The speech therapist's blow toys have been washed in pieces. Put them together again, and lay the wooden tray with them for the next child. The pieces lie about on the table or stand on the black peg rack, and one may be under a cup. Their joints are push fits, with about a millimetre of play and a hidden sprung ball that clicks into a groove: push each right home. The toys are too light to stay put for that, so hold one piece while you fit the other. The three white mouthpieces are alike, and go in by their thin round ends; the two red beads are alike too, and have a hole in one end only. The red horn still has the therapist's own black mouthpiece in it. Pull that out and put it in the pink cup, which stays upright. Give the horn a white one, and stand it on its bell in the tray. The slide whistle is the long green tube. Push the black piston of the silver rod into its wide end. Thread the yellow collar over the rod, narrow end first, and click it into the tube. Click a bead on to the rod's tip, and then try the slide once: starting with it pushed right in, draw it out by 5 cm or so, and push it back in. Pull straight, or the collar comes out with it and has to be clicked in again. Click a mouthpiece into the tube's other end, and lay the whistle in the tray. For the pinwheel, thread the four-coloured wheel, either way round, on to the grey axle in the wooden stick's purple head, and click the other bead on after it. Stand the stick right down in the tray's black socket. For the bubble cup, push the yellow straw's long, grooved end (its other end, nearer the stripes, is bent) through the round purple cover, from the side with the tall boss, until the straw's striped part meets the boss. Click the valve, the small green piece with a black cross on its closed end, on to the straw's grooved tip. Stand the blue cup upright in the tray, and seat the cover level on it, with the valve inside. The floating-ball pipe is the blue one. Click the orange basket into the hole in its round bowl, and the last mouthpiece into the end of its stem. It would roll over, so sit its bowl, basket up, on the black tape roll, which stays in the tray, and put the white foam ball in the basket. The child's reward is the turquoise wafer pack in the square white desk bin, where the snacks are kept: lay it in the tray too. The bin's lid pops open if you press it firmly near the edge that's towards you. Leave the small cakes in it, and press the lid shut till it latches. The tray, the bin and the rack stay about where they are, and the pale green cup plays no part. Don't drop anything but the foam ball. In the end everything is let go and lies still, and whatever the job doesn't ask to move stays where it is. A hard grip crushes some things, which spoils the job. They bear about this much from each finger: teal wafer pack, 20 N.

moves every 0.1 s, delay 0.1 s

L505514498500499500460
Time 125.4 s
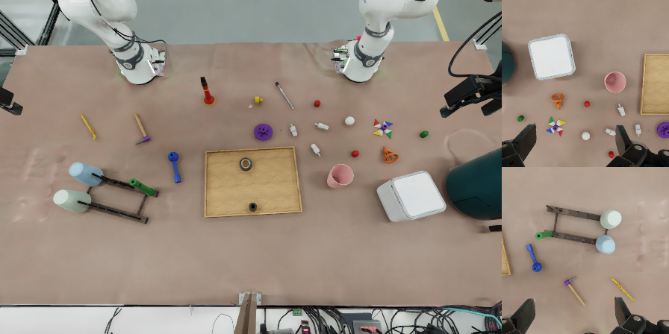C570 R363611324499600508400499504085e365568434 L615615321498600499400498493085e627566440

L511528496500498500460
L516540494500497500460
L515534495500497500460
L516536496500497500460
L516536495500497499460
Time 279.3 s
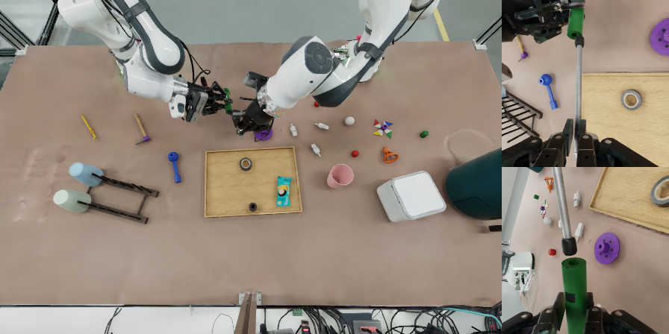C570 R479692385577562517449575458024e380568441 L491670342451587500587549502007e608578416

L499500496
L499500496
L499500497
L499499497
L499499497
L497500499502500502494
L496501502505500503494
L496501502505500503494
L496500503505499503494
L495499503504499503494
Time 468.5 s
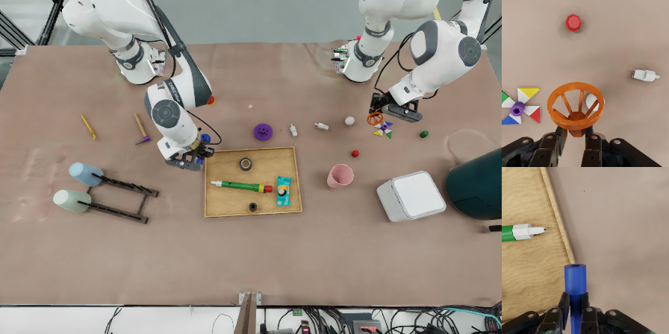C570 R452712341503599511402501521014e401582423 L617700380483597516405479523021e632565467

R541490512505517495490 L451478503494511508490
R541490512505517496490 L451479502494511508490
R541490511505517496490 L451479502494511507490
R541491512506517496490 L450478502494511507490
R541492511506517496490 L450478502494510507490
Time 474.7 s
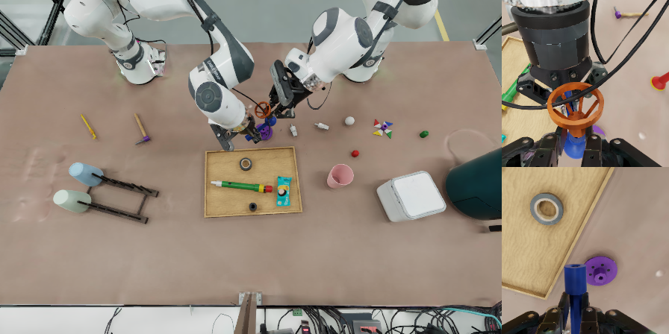C570 R505697358533592524448496585014e411588425 L514674362445583495471486595021e616566445

L495500495
L495499495
L495499496
L495500496
L495500496
L496495497
L496490497
L496490497
L497491498
L498494499
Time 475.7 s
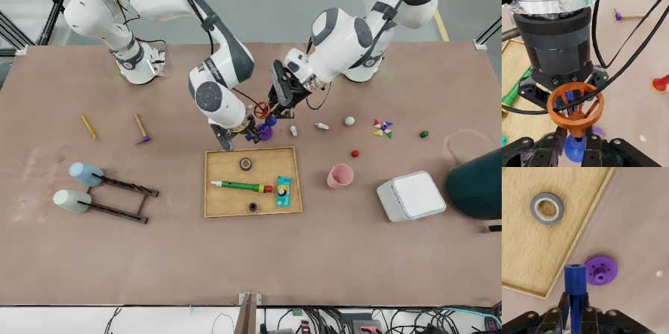C570 R505697358533592523448497585014e411588425 L513673362444583494471487595021e616566445

L499495500
L500496500
L499496500
L499496500
L499496500
L499496500
L499496500
L500496501
L500497501
L501498501
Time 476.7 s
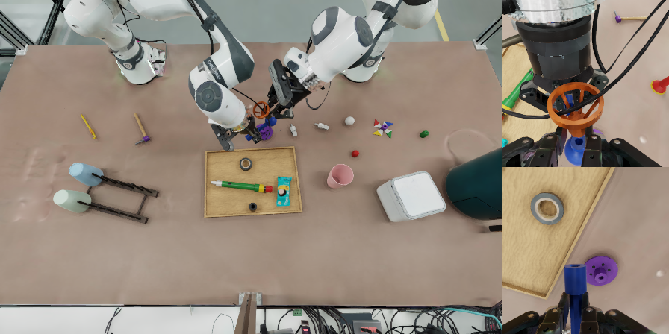C570 R505697358533592523448497585014e411588425 L512672361444582494471486595021e616566445

L502499501
L502500502
L502500502
L502500502
L502500502
L502500502
L502500501
L502499501
L502499501
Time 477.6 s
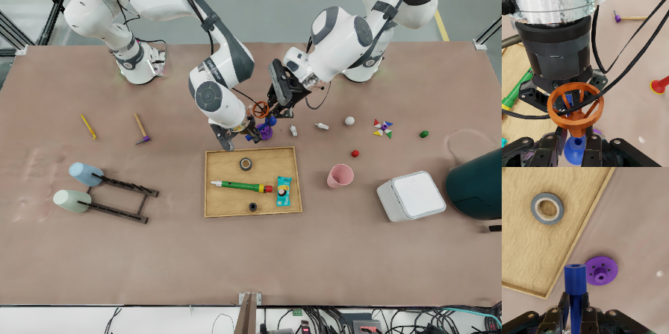C570 R505697358533592523448497585014e411588425 L512672361444583495471486595021e616566445

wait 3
L502501501499501500490
L502503501
L502506501
L503508501
L503511501498501501490
L504513500
L503513500
L502512500
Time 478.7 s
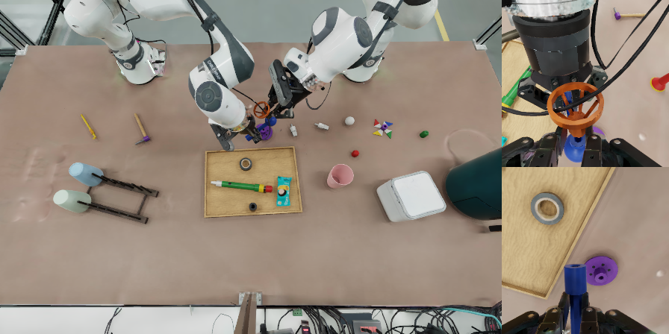C570 R505697358533592523448497585014e411588425 L513673362445583495471486595021e616566445

L501511499
L500510499
L500509499
L500509498
L499508498
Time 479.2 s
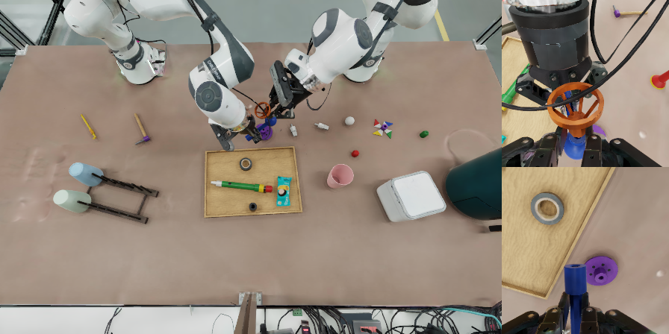C570 R505697358533592523448497585014e411588425 L514675362445583496472486595021e616566445

L499508498
L499507498
L499507498
L499508498
L499508497
L499507497
L499507497
L499507497
L499507497
L499507497
L499508498
L499506499
L499504500
hold
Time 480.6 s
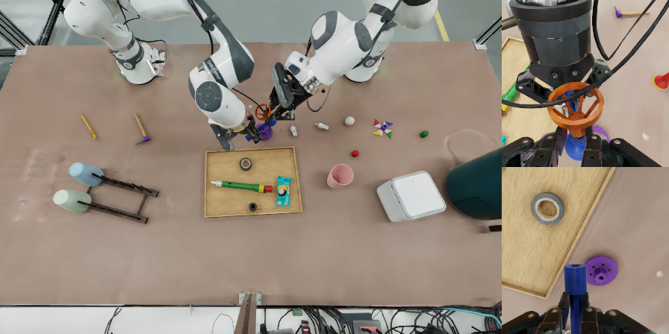C570 R505697358533592523448497585014e411588425 L514677362444583494471487595021e616567444

hold
hold
L499501500
L500502501
L501506502
L502508502
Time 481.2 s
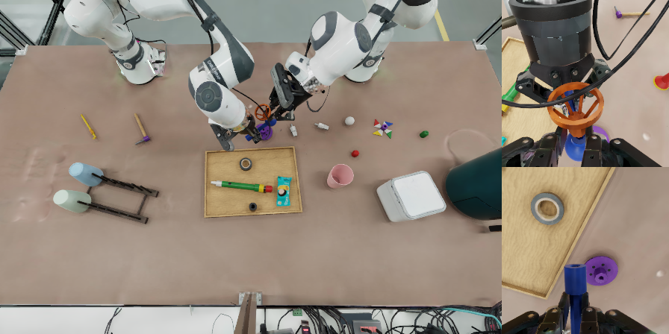C570 R505697358533592523448497585014e411588425 L514677362443582494471487595021e615567444

L503511503
L504512503
L504510502
L504510502
L503509502
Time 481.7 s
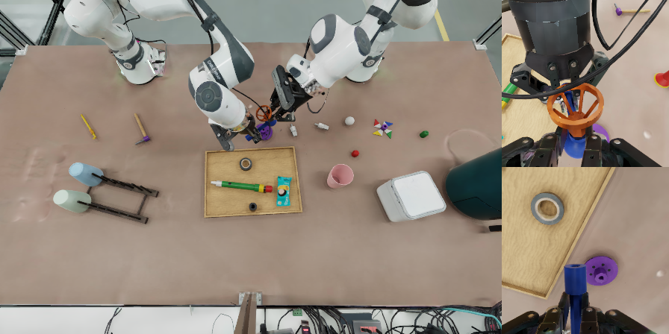C570 R505697358533592523448497585014e411588425 L515680363443582494472487595021e615567444

L504510502
L504511502
L504511503
L505511503
L505511502
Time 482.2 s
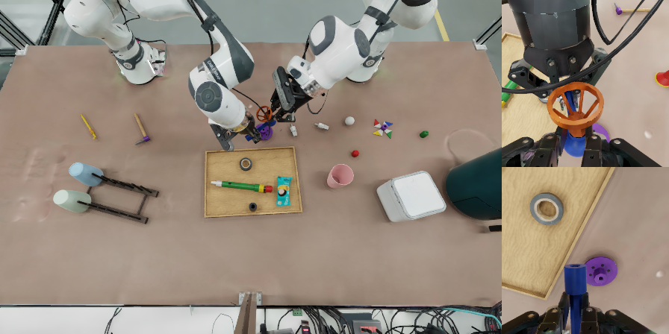C570 R505698358533592523448497585014e411588425 L515682363443582494472487595021e614567443

R501498499 L505510502
R501498499 L505510502
R501498499 L505510502
R501498499 L505510502
R501498499 L505510502
R501498499 L505510502
R501498499 L504509502
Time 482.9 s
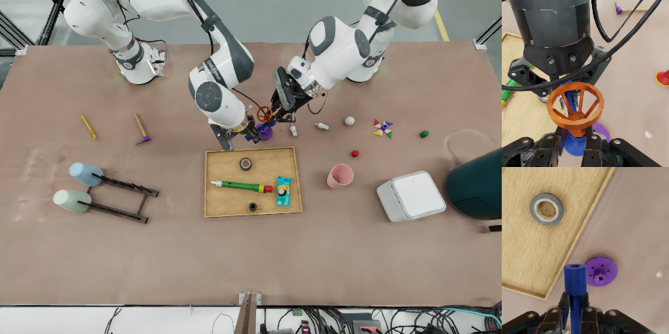C570 R505698358532592523448497585014e411588425 L516682363443582494472488595021e614567443

R501498499 L503507501
R501498499 L502505501
R501498499 L502505501
R502498499 L501501500
R502498499 L500498499500501500490
R502498499 L500498499500501500514
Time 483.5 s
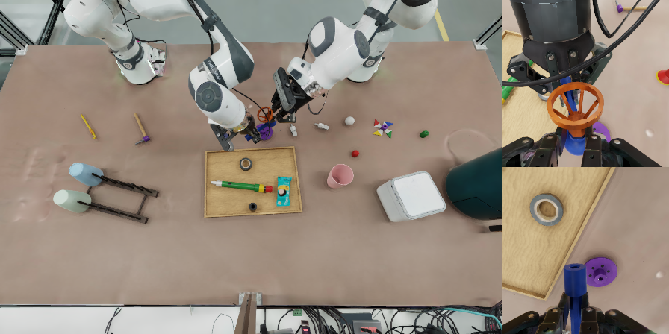C570 R504698358532592523448497585014e411588425 L516683364443582493471488595021e614567443

R502498499 L500498499500501500514
R502498499 L500498499500501500514
L500497499500501500505
R500503501 L498493497
R500506502 L497491498
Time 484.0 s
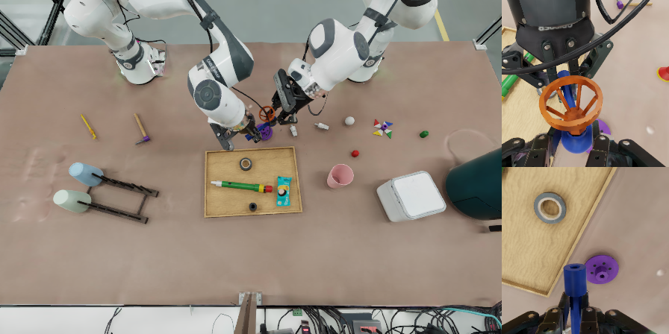C570 R505696357533592523448498585014e410587425 L517685364444582494472488595035e614567443

R499506502 L496491498
R499506502 L496491498
R499506502 L496491498
R499506502 L496491498
R499506502 L496491498
R499506502 L499486499
R500506502 L502482499
R500505501 L508477500
R500504501 L514472502
R501503501 L518467504
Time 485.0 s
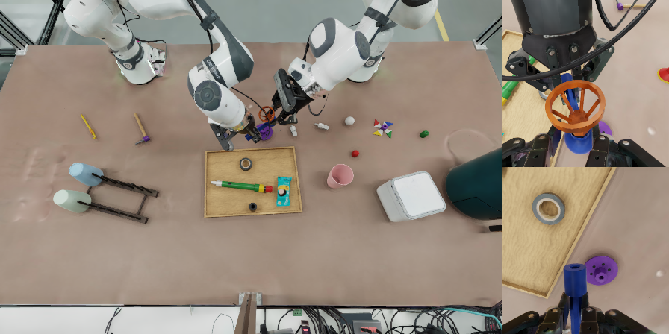C570 R505697358533592523448497585014e411587425 L517683363443582493472489595035e614567443

R501502501 L521464507
R502501503500496497490 L531480512500503498506
R502500505500492495490 L541497516499507496506
R502499506500488492490 L548511519498510494506
R503497507500487490490 L551519519497512494500
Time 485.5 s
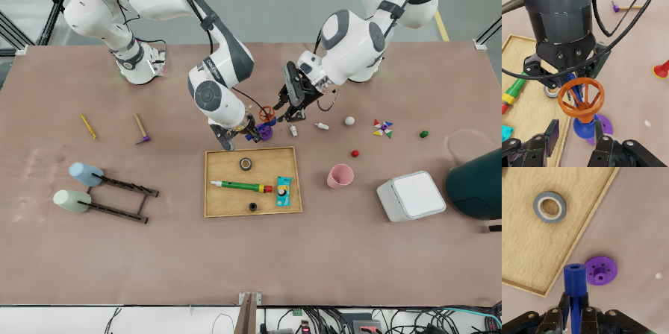C570 R505697358533591524444499583014e410587425 L523677363444583495476490597040e620566448

R503495508500487489490 L551521519497513494500
R502494509500487488490 L550519519497514494500
R502493511500487488490 L549518519497514494500
R502492512500486488490 L548517519497514494500
R501490513500487488490 L547516519497514495500
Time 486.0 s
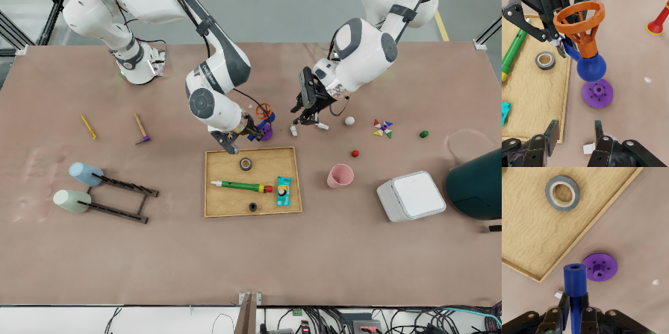C570 R506697359539588528431507572014e409587423 L539688367450587500491495599040e623565449

R502489513499487487490 L547516519497515495500
R501489513499487487490 L548516519497515495500
R501489513499487487490 L547516519497515496500
R500489513499488487490 L547516519498515496500
R500489512499488487490 L546517519498515496500
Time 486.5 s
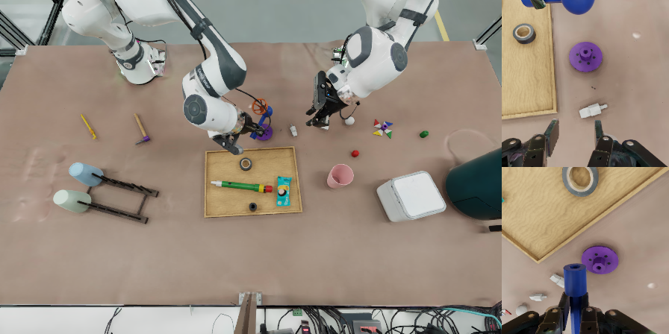C570 R507695362545583534421519559014e407587421 L555698371457590505509499600041e625565449

R500490512498488487490 L546516518498515496500
R500490512498488486490 L545517518498515496500
R501490512498488486490 L544519518498515496500
R501490512498489486490 L542519517499514496500
R501489513497488485490 L540522517499514496500
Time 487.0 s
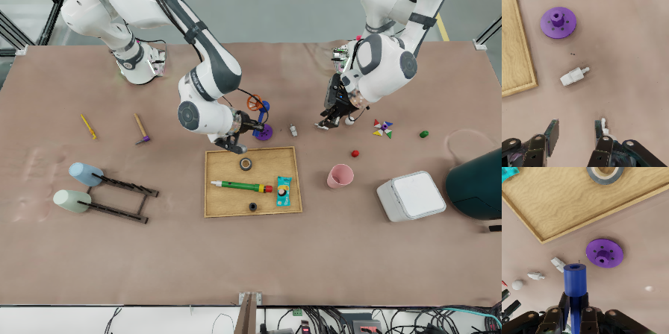C570 R507694364551577539417533544014e405586420 L570707375463593510527500596041e626565448

R501488513496487484490 L536523515500514496500
R500489512497490486490 L528519512500511497500
R500489512497490485490 L517522508500507498500
R500489512496489484490 L509523506500504498500
R500490511497491487490 L504519504
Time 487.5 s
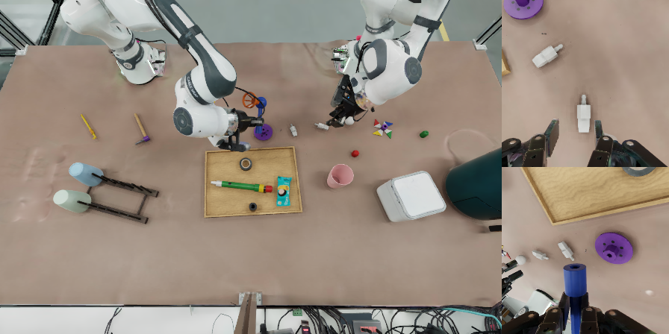C570 R508692367557570543418549529014e403586418 L580714380468594514540500592041e626565446

R500490511496491486490 L501514502
R501488512496490483490 L499508501
R501488514494488480490 L497503500
R500488514494487479490 L496501499
R500488513493488480490 L496500499
